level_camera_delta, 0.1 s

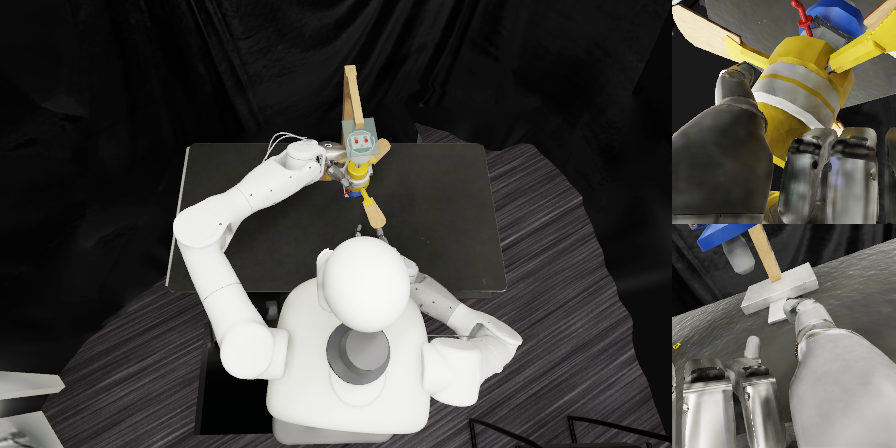R 115 1179 431, -17 -20 97, 89 -44 6, 41, tips -45 -76 201, -41 -124 201, -17 -80 100, 3 -81 93, 21 -87 83. L 64 1012 541, 47 86 -18, 35 1 94, 92, tips -49 53 200, -50 161 198, -13 80 100, 8 81 93, 26 87 83. Camera 1275, 1 94 35, 100 -1 0

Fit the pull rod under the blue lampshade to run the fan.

R529495482504509481503t500500500i500500500 L500500500500500500502t500500500i500500500r500500500
